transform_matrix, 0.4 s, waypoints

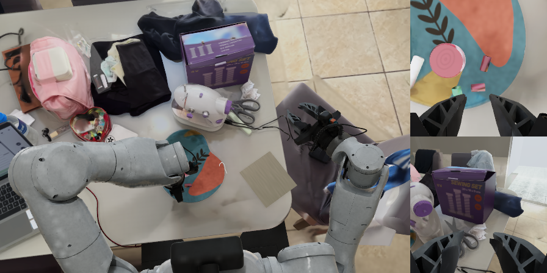R 432 -291 199, 82 45 -37, 47 -88 -4, 37. L 293 81 50, 0 1 -100, -97 -24 0, 28. Camera 38 -6 1214, 32 -2 -95, -10 -99 -2
right matrix: 0.339 0.470 0.815 0.432 0.141 -0.882 0.450 -0.291 0.930 -0.038 -0.365 0.199; gripper: 0.037
left matrix: 0.239 -0.971 -0.002 0.293 -0.971 -0.239 0.006 0.081 -0.006 0.001 -1.000 0.050; gripper: 0.028

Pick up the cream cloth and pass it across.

right matrix: 0.374 0.797 0.474 0.370 0.439 -0.602 0.667 -0.270 0.817 -0.042 -0.575 0.161; gripper: 0.036
left matrix: 0.191 -0.978 0.080 0.297 -0.962 -0.203 -0.183 0.075 0.195 -0.042 -0.980 0.113; gripper: 0.050
